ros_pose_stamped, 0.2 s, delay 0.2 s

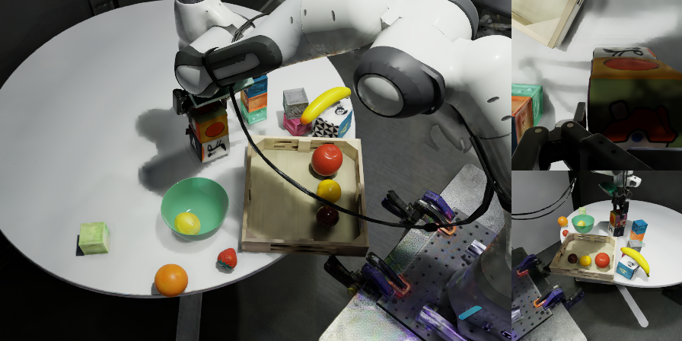R 721 50 138, 0 1 -100, 36 93 1, 87. Camera 85 590 1110, 37 -42 -83, -75 -66 0
pose: {position: {x: 0.7214, y: 0.0504, z: 0.1383}, orientation: {x: 0.184, y: 0.983, z: 0.003, w: 0.000}}
gripper: {position: 0.0874}

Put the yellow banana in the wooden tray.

pose: {position: {x: 0.6935, y: 0.0237, z: 0.1986}, orientation: {x: 0.345, y: 0.939, z: 0.002, w: -0.002}}
gripper: {position: 0.0879}
